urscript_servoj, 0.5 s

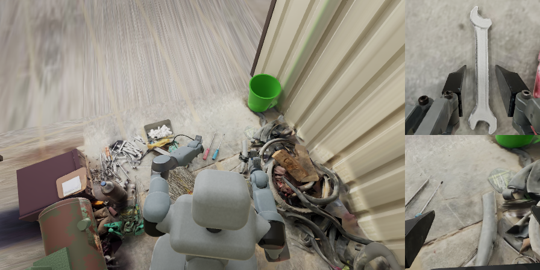R joints -70 71 22 101 19 -34 4, 546 -221 233, 82 10 -57, 14 -99 2, 101. L joints 13 -78 59 -36 -93 27 -20, 620 117 14, 38 -5 -92, -14 -99 0, 31. Camera -122 49 1625, 48 3 -88, 11 -99 2
servoj([-1.2219, 1.2411, 0.3779, 1.7689, 0.3265, -0.5963, 0.0673]) # right
rq_move(0) # right
servoj([0.2197, -1.3613, 1.0360, -0.6270, -1.6262, 0.4763, -0.3521]) # left
rq_move(177) # left

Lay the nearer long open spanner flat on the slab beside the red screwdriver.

servoj([0.2021, -1.1897, 0.9922, -0.9730, -1.6784, 0.4812, -0.5455]) # left
rq_move(176) # left
